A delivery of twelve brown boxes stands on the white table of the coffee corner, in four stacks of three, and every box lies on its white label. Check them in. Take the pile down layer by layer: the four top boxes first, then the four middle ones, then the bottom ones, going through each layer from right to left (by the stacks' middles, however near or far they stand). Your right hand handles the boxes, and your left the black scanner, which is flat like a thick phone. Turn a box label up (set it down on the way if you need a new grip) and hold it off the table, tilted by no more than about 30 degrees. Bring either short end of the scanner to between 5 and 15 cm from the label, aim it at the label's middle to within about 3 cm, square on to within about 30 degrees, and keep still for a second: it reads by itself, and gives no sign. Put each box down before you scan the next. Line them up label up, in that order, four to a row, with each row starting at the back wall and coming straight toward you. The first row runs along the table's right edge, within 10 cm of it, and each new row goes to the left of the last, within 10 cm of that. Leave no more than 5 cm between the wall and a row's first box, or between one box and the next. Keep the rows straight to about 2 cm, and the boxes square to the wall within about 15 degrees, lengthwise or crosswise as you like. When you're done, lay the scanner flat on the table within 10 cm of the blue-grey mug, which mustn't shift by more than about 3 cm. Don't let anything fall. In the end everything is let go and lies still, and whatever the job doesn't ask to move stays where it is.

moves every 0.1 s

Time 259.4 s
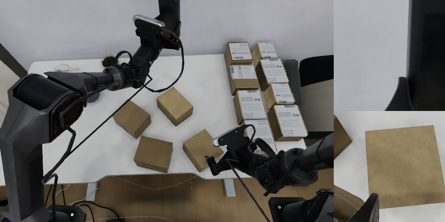C561 R539661300472582549587501549099 L501605387547492588588501453062

R492499496502496500500
R494500496502496500500
R494499496502496500500
R494499496502496500500
R498500496
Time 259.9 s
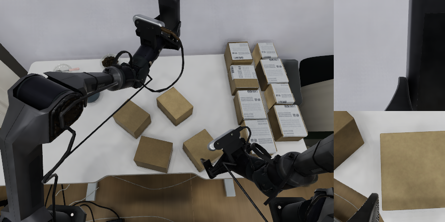C561 R535660298468581550585501553099 L501605387547492588588501453062

R501501498
R502502498
R503502498
R503502498
R503502498
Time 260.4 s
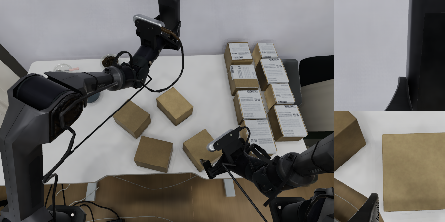C561 R535660298468580550584500554099 L501605387547492588588501453062

R502501499
hold
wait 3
R499512503
R497523507501500499500
R495526507
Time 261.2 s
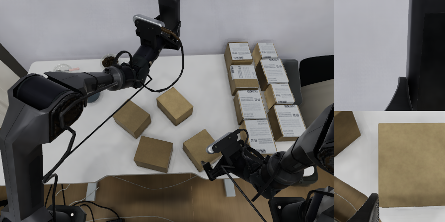C561 R536666298471582549584497555099 L501605387547492588588501453062

R493523508
R490519510501501503500
R489517510501501504500
R490516509500500504500
R490516509500500503500
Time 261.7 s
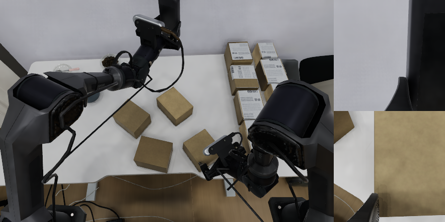C561 R535675300471582549584497555099 L501605387547492588588501453062

R490516509
R490516509501500503500
R493520508
R496524507
R499529506497501497500
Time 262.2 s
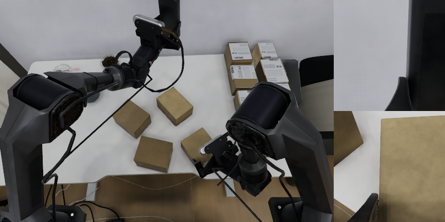C561 R531679303465578552583500556099 L501605387547492588588501453062

R503533505495502495500
R499517505
R498507505
R498502503500501501471
R498501503500501501471
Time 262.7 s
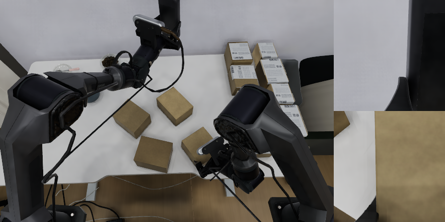C561 R532685303469581550584499554090 L501605387547492588588501453062

R497501503500500501481
R497501503500500501481
R498500503500501501481
R497489502499498499490
R497477501497496497490
R497476500495490493490
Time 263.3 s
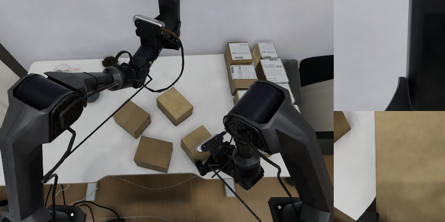C561 R531682304470583547583498555090 L501605387547492588588501453062

R497480498493485490490
R500485496492481488490
R501486497492479487490
R502484498493478487490
R503484499493478487490
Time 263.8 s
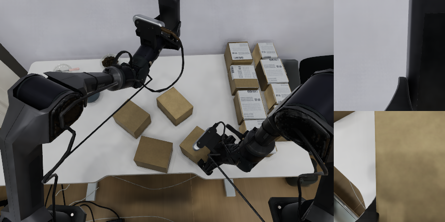C561 R533677303477593529566493574090 L501605387547492588588501453062

R503483501494478487490
R503483502494478486490
R502483503494478486490
R501484503494479486490
R502485503495479486490
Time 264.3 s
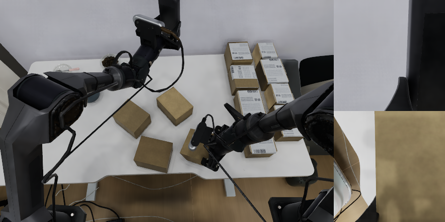C561 R534672303489598514541491591090 L501605387547492588588501453062

R503486503496479486490
R503487503497478485490
R503488504498478484490
R503489504499478483490
R505491503500479482490
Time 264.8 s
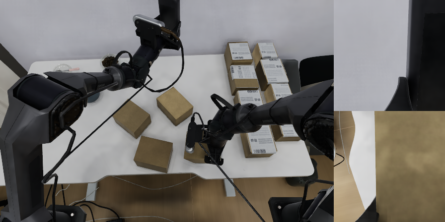C561 R535668306506599510512489599090 L501605387547492588588501453062

R506493502500480481490
R507493502501481481490
R506493503502482481490
R506493503503482481490
R506494503504482481490
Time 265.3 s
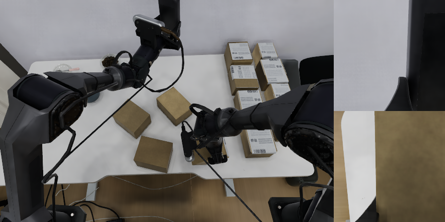C561 R538666307527595516482488598090 L501605387547492588588501453062

R506494503505483481490
R506495503507483481490
R507495503508482482490
R507496503508482482490
R509497502508482482490
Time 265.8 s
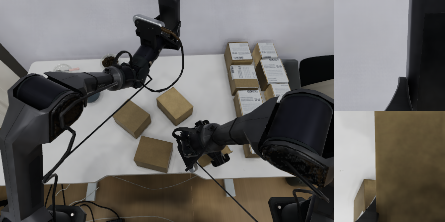C561 R538666309541585533455488588090 L501605387547492588588501453062

R512498501508482481490
R513498500508482480490
R513498500508482480490
R513498501508482480490
R511499502509482481490
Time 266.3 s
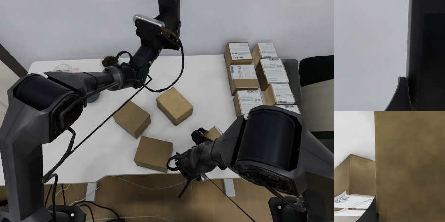C561 R541668309548571552432494573090 L501605387547492588588501453062

R509499502509481482490
R506502502507486487490
R505503502506491491490
R505503502505496494490
R505502502504497495490
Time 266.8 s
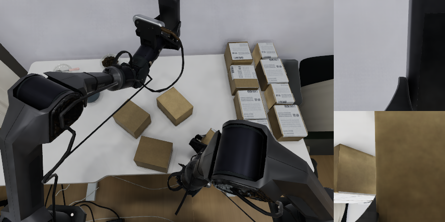C561 R541671309547562563421498561090 L501605387547492588588501453062

R505501502503498496490
R505503501502499497490
R504505500502499498490
R504508500
R504507500
